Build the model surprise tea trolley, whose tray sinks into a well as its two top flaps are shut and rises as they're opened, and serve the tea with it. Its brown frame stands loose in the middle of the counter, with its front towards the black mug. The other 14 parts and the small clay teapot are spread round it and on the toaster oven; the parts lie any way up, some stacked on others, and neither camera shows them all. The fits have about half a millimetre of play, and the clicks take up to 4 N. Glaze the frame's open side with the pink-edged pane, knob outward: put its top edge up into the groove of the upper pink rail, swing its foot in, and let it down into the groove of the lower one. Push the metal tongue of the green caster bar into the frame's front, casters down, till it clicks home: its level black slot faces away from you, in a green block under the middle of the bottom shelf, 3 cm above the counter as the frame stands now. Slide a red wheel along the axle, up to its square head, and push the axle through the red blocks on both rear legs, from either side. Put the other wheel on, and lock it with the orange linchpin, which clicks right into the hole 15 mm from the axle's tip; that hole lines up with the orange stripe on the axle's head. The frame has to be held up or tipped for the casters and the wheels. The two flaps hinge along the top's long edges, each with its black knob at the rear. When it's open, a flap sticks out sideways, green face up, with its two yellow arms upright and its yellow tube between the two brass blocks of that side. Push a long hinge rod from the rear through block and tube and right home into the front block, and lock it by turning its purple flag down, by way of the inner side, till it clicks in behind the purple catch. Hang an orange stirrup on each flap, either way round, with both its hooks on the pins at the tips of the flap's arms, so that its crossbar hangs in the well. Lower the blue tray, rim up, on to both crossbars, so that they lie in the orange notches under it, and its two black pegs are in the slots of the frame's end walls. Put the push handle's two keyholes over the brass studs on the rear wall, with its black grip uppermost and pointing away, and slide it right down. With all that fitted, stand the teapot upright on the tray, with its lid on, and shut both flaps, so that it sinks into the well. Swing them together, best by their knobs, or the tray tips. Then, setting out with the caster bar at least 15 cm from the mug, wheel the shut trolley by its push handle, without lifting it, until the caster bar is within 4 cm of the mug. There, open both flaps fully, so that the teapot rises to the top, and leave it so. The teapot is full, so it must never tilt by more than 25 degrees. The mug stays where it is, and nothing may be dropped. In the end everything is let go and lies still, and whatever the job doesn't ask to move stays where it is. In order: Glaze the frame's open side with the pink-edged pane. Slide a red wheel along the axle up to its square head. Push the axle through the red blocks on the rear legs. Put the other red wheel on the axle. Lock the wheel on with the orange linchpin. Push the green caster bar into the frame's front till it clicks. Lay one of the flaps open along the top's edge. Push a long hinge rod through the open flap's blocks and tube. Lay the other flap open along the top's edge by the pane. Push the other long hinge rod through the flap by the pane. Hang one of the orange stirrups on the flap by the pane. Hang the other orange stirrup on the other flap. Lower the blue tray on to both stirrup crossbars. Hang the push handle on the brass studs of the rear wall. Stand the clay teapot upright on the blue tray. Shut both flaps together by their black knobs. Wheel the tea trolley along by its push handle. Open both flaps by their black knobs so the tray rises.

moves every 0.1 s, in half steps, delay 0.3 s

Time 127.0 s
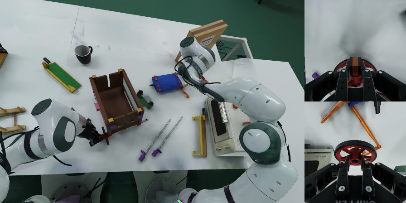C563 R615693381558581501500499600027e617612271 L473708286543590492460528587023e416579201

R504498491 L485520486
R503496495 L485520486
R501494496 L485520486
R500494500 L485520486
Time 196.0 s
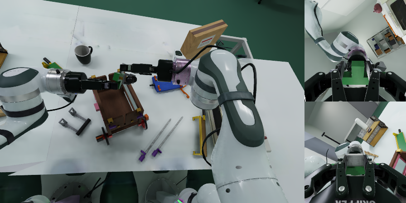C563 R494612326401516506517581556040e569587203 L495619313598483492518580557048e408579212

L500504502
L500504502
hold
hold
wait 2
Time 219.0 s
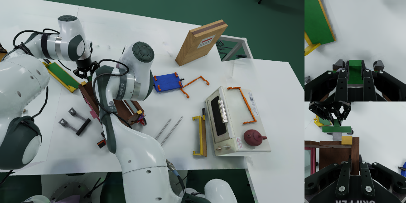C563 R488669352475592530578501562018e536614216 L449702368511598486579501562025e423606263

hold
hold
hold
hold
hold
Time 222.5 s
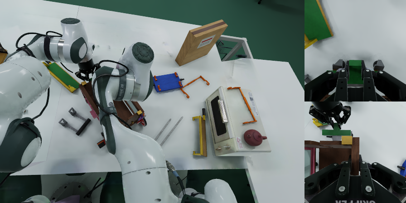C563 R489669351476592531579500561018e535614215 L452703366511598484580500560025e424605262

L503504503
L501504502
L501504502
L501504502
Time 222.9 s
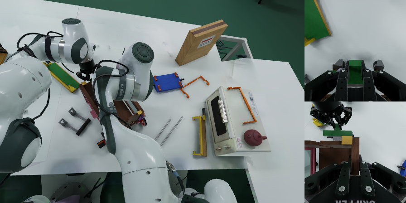C563 R489669351476592531579500561018e535614215 L453703366512598485581500559025e424605262

L501504502
L501504502
L501504504
L501504504
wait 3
L499498504
L499496504
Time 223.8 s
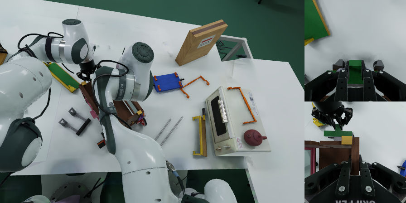C563 R489669351476592531579500561018e535614215 L453704366512598484580500559025e424605262

L502498499
L504498493
L505500487
L508500483
L511500480
L514500477
L513502472
L513502470496500499490
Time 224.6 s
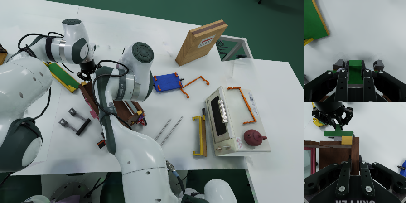C563 R489669351476592531579500561018e535614215 L454703366512598485581500559025e424606262

L514502468495498497490
R497498503 L515502464491498496490
R497496503 L517504465489498493490
R497496505 L517504463487500493490
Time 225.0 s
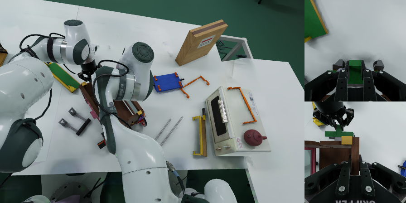C563 R489669351476592530579501561018e535614216 L455704365512598484581500559025e424606262

R497496505 L517504463487500493490
R497496505 L519504463485500492490
R497496505 L519504465487502495490
R499496506 L518502467489502495490
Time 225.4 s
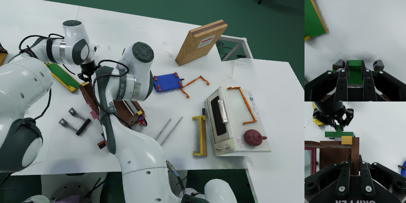C563 R489669351476592530579501561018e535614216 L455704365514598483580499560025e424606262

R499496506 L518502469490502498490
R499496506 L518500469490502498490
R499496506 L518500469490502498490
R499496506 L516500477492500498490
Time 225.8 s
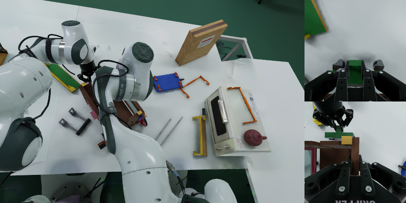C563 R489669351476592529579501562018e535614216 L455705364515597482580499560025e424606262

L505498487
L502498490
L502498490
L500498492
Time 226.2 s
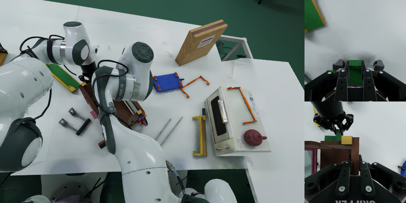C563 R488669351476592530579501562018e535614216 L457705361516596479581499559025e424606262

L499498494
L499498496
L499498496
hold
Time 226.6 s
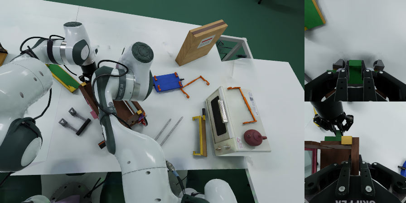C563 R488669351476592530579501562018e535614216 L457705361516596478581500559025e424606262

hold
hold
hold
hold
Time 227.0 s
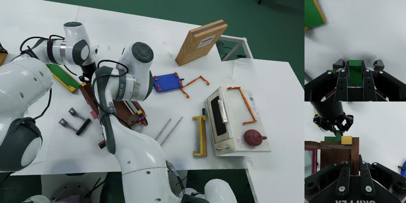C563 R488669351476592530579501562018e535614216 L457705360516596478580500559025e424606262

R500498500 L501502494500500498490
L502506490501498496490
R502502500498500500490 L505510489
R501506502496500501490 L502514490499500498490
R503510505494500501490 L501516496
R503514505492500500490 L498518500501500502490
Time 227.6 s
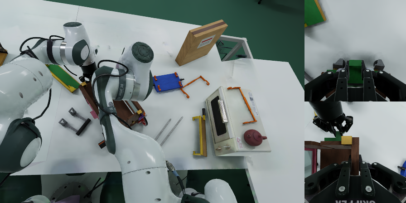C563 R488669351476592531579500562018e535614216 L458705359518596477580500560025e424605262

R505514503492500500490 L493518504
R505514503492500500490 L494518507503502505490
R506510501492500500490 L494516509505502505490
R506508501494500501490 L494512509505502505490
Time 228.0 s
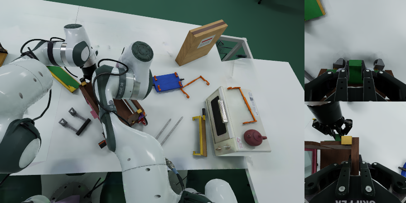C563 R488670352475592529579502562018e535614217 L459706357518595476579501561025e424605262

R506506499 L496510509505504505490
R507504497 L496510509505504503490
R505504497 L496510509505504503490
R505504497 L496510509505504503490
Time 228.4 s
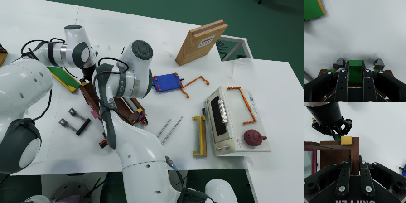C563 R488671353475593528579502562018e535614219 L459707357518595475579501562025e424605262

R505504497 L494510509505504503490
R505502497 L494508509503504503490
R501502494 L492506506
R499500494 L490506506
R499500494 L490504506
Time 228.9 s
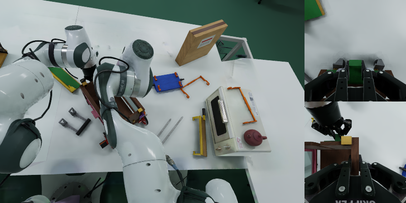C563 R489671353475593527579503562018e536614219 L459707357518596476579501561025e424605262

R499500494 L490504506
R499500494 L490504506
R499500494 L490504506
R499500494 L490504506
R499500494 L491504504
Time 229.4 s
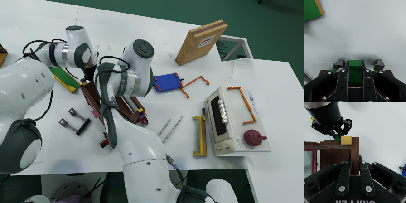C563 R489672353475593527579503562018e536614220 L459707358517596477579501561025e424605262

R499500494 L493504504
R501500494 L493504504
R501500494 L493504504
R501500494 L493504504
R501500494 L493504504
R501500494 L493504504
R501500494 L493504504
R501500494 L493504504
R501500494 L495504505
R501500494 L495504505
R501500494 L495504505
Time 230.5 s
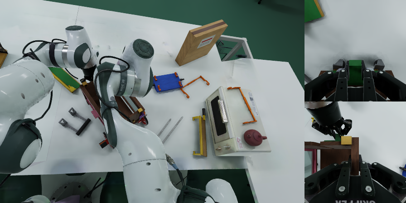C563 R488671353475593527579503562018e536614220 L459707358517596477580501560025e424605262

R501500494498500500526 L495504505
R501500494498500500526 L495504505
R501500494498500500526 L495504505
R501508496498502500517 L501498504
R500530498499502496505 L510498500
R503540503499502494500 L515498499
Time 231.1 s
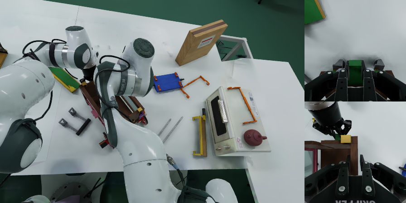C563 R489668353474593527578505562039e536614220 L457708358516596477580501560025e424605262

R503542503500502492500 L517498498
R504532507502502492500 L515498499
R505518512504502493500 L515498499
R505506514505502495500 L512498501
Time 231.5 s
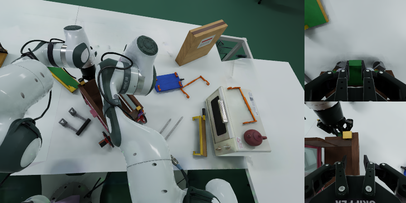C563 R488668352472593525578507562043e537612219 L456708358516596477580501560025e424605262

R503498513 L508498500
R502494509 L506498501
R512450493
R522406476
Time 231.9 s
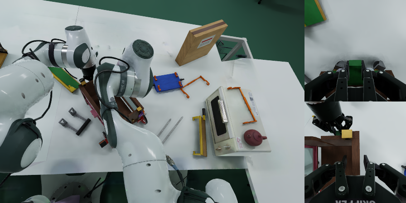C563 R488672352475594525579504561043e536614219 L458708358516596477580501560025e424605262

R521386470497512505500
R514384460491522510500
R508400457486534515500
R506416458486542517500
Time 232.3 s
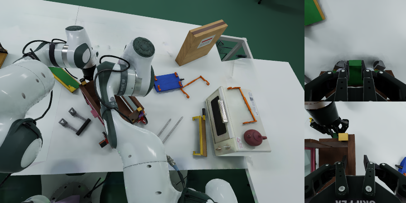C563 R491666353478593529580500560043e536614219 L458708358516596477580501559025e424605262

R507428454484546517500
R508434450484548515500
R510438443484548515500
R512440439486548515500
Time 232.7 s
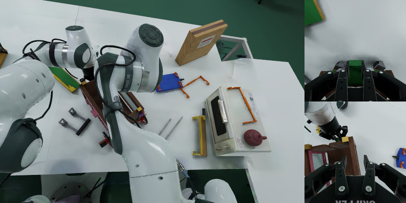C563 R493650350477592531591509542043e539610215 L458708359516596477580501560025e424606262

R516448432486550515500
R521456429486550515500
R526468424487550513500
R531476421489552514500
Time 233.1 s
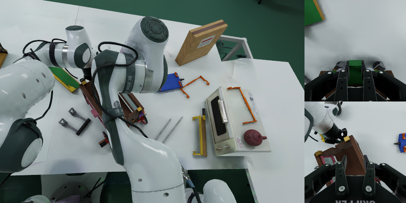C563 R494641345478592532597516520043e540608211 L458708359516596477580501560025e424606262

R533486420489552514500
R534492418490552514500e499514416
R534500416490552514500e498520413
R537506414490552516500
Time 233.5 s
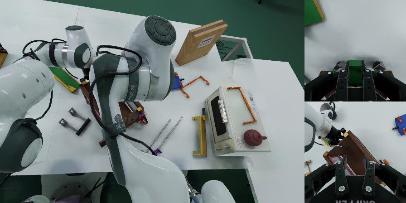C563 R496634335479592533596526491043e540608202 L458708359516596477580501560025e424606262

R537514412490552516500
R539522415490552516500
R536530416490552516500
R536536418490552518500
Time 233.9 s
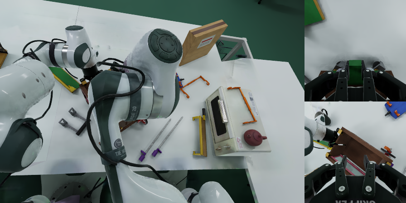C563 R499632326480591535589532468043e540610192 L458708359516596477580501560025e424606262

R533542422491552519500
R531546423493552521500
R528552426493552523500
R525556428493552523500
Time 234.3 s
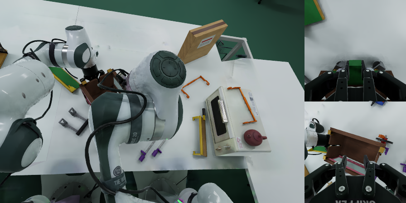C563 R503636315484592537573536442043e540616180 L458708359516596477580501561025e424606262

R524560432494550523500
R523564436494550523500
R523566440494550523500e504574431
R521568445496550526500e507574436
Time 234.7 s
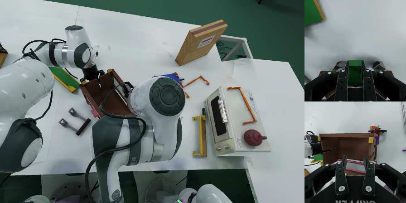C563 R506642307486591539552540425043e539624171 L458708359516596477580501561025e424606262

R520570449496550526500
R517572455498550526500
R515576462498550526500
R514578468498550526500e523556446
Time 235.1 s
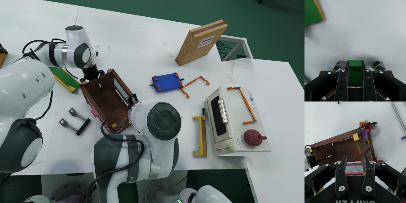C563 R508650301488591540530542414043e539632164 L458708359516596477580501561025e424606262

R513580472500550527500e529546449
R511580472498550526500
R507580471497548528500
R508578475497548528500e535526455
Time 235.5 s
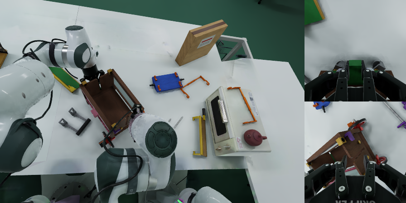C563 R511661296490590543499543410043e541641157 L458708359517596477580501561025e424606262

R509580480499550529500e537520457
R507580479499550529500
R505582479497548530500
R505580481497548530500e535508467
